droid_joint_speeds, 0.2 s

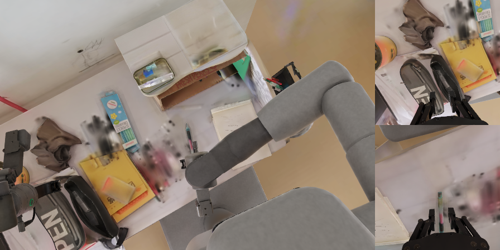R joints 62 10 -110 -101 -39 23 75, 248 23 38, 18 -3 -98, 17 99 0, 23. L joints -50 96 58 -120 -132 66 42, 305 380 232, 17 -3 -99, -16 -99 0, 23. Camera 173 77 1058, 18 -7 -98, -37 -93 0

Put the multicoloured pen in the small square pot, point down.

[-0.03, -0.02, -0.03, 0.07, 0.01, -0.06, -0.06, 0.79, 0.01, 0.00, -0.01, 0.00, 0.00, 0.00, 0.00, 0.67]
